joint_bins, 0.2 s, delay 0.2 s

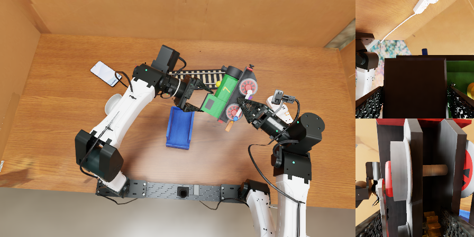R joints -11 46 42 -8 -57 47, 277 -164 332, 70 71 -13, 30 -45 -84, 52. L joints -25 103 93 -53 64 -87, 296 -52 285, -20 -90 -39, 78 -38 50, 62. Camera 28 31 901, 31 1 -95, 5 -100 1

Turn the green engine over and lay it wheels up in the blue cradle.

115 127 131 118 115 121 141 127 127 126 131 128 126 120
